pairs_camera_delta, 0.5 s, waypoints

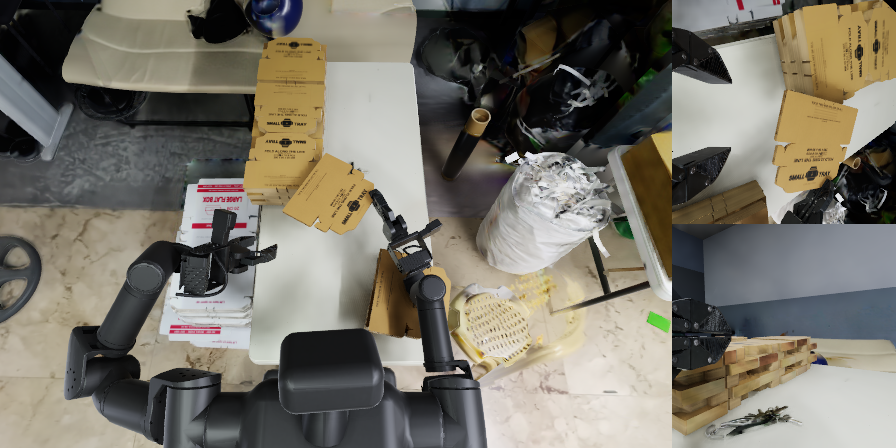R 119 -91 1179, -42 -81 41, 2 44 90, 5. L -194 56 1021, 42 -18 89, 89 27 -36, 71. Camera 1241, 1 -39 -92

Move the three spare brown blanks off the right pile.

R: position x=-81 y=-70 z=+25 rotation rx=-0.9 ry=+1.9 rz=+3.6 grip=-5 | L: position x=+0 y=+0 z=+0 rotation rx=+0.0 ry=-0.1 rz=+0.0 grip=-1
